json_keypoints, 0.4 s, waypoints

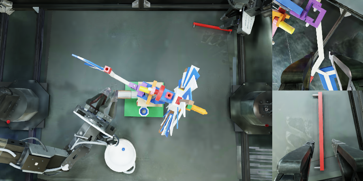R 342 -338 46, 9 49 -86, 98 -19 0, 29. L 41 78 211, 84 -51 -21, 32 76 -57, 25. Camera 2 -4 694, 9 2 -100, 1 -100 -2
{"right": {"points": [331.0, -397.8, 149.6, 318.2, -333.8, 46.0, 366.3, -343.1, 45.9]}, "left": {"points": [-58.8, 139.1, 236.7, 48.5, 95.4, 198.2, 34.3, 61.1, 223.8]}}

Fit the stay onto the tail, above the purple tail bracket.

{"right": {"points": [332.6, -379.9, 115.5, 319.7, -316.0, 12.0, 367.0, -324.9, 11.7]}, "left": {"points": [-58.7, 139.0, 236.7, 48.6, 95.4, 198.2, 34.4, 61.1, 223.9]}}
